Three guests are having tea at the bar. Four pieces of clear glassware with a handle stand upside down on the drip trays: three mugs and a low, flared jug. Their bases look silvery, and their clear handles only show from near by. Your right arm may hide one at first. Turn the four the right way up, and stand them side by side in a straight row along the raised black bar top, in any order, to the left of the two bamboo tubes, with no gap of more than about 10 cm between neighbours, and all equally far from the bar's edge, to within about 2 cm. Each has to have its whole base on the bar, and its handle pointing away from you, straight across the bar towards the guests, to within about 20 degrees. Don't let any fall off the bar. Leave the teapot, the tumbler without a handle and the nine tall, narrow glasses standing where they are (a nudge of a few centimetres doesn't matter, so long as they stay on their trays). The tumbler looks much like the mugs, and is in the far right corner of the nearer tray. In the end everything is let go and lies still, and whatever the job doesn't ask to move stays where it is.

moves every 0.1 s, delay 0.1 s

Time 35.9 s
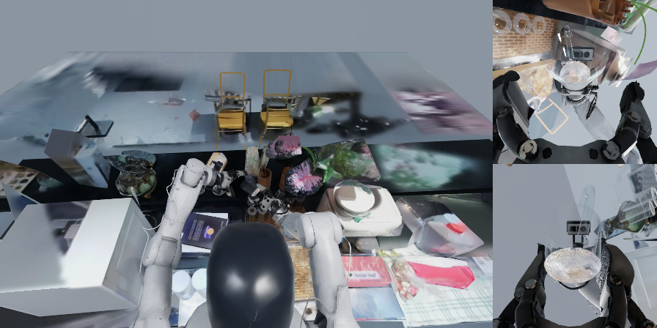C547 R503713411431482570451583473062e551656331 L494709415578558525550419530109e423699329

Re515500501 L524518506
R503498501 L518513505
L510507503501500500460
L505502501501500500460
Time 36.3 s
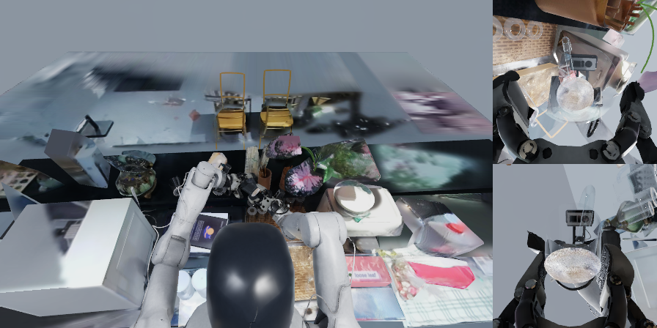C547 R503713411431482570451583473062e554656331 L501715417578558525550419530097e428700330

L502501500500500500460e497497500
Re507500500 L501500500500500500460e497497501
R500499499500500501524e509500500 L500500500501500500460
R501499499500500501524 L501500500501500500460
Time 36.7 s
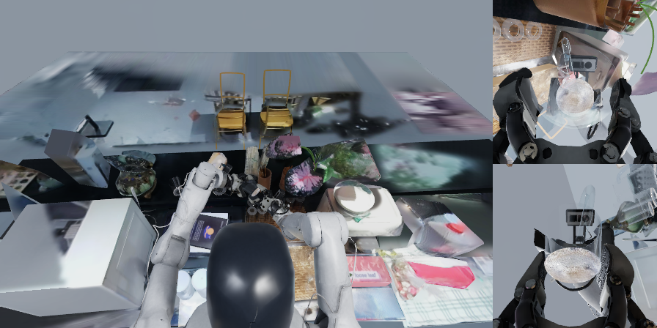C547 R503713411431482570451583473064e556655331 L501715417578558525550419530086e428699330

R506502494499500500521 L493499509505500505490
R512504488499500500505 L484494517511500510490
R519505482 L482494520518500516490
R523506478498501499500e527494495 L484498521523500521490
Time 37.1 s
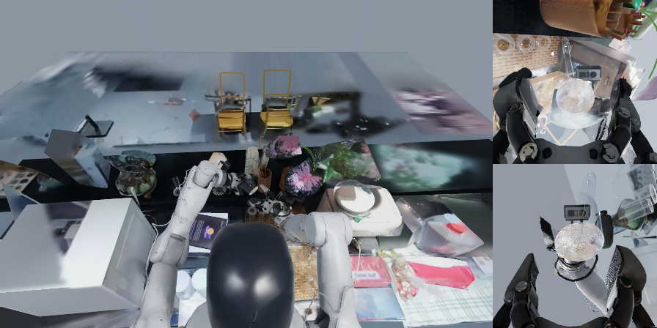C547 R507714406431482570451583473085e560654330 L496716423569564535561424520086e427697330

R523507475495501496500e524485490 L489502519525501522490
R521504474494501495500 L491503518525501522490
R516503476494500494500 L492509516524501522490
R514503480494501494500 L493513516524501522490
